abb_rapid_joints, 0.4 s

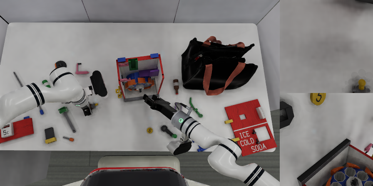R joints -3 98 -139 -98 -154 -10 52, 326 -52 103, 61 60 -52, -13 72 68, 43. L joints -51 -92 149 70 111 66 -161, 310 207 17, -2 5 -100, -95 -32 1, 32. Camera 147 -11 866, 25 0 -97, -1 -100 0
T_ROB_R: MoveAbsJ [-3.4,97.6,-138.7,-97.8,-154.1,-9.6,51.6], vmax, fine, tool0;
T_ROB_R: g_MoveTo 42.9;
T_ROB_L: MoveAbsJ [-51.3,-91.8,149.4,69.5,110.7,66.0,-161.4], vmax, fine, tool0;
T_ROB_L: g_MoveTo 32.3;

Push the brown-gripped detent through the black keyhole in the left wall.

T_ROB_R: g_MoveTo 43.4;
T_ROB_L: MoveAbsJ [-51.5,-92.3,149.7,69.0,111.0,66.1,-161.6], vmax, fine, tool0;
T_ROB_L: g_MoveTo 0.0;
